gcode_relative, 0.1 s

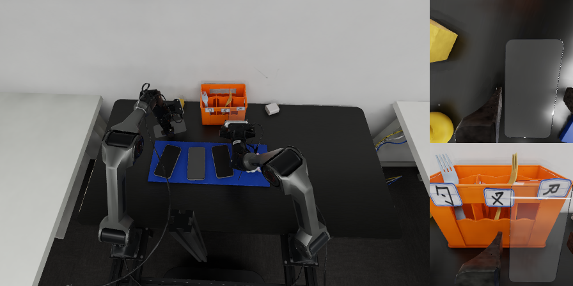R 468 -77 73, 95 4 -29, 4 -100 -1, 85. L 476 218 15, 5 -14 -99, -96 -30 0, 83. Camera -112 -9 921, 49 2 -87, 3 -100 0

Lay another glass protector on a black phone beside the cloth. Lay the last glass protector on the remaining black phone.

T1 G91 G1 X0.7 Y0.0 Z-0.1 A0.0 B0.0 C0.0 S84.8
T2 G91 G1 X0.0 Y0.0 Z0.0 A0.0 B0.0 C0.0 S83.9
